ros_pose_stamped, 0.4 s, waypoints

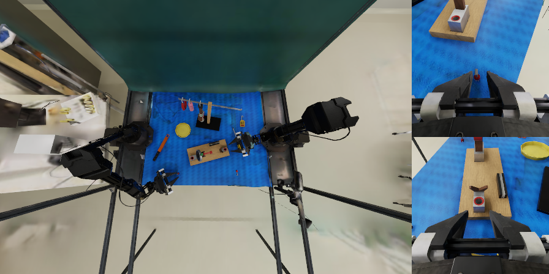R -75 -157 56, -23 84 -48, 96 26 -1, 37. L -255 192 31, 39 -76 -52, -89 -45 -1, 20. Camera -158 7 802, 20 0 -98, 1 -100 0
right_pose: {position: {x: -0.0752, y: -0.1573, z: 0.0558}, orientation: {x: -0.524, y: -0.684, z: -0.306, w: 0.405}}
right_gripper: {position: 0.0365}
left_pose: {position: {x: -0.2545, y: 0.1915, z: 0.0314}, orientation: {x: 0.743, y: -0.458, z: 0.418, w: 0.250}}
left_gripper: {position: 0.0196}

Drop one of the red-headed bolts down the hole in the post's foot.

right_pose: {position: {x: -0.0751, y: -0.1571, z: 0.0560}, orientation: {x: -0.525, y: -0.683, z: -0.306, w: 0.405}}
right_gripper: {position: 0.0375}
left_pose: {position: {x: -0.2490, y: 0.1900, z: 0.0301}, orientation: {x: 0.745, y: -0.456, z: 0.419, w: 0.248}}
left_gripper: {position: 0.0000}
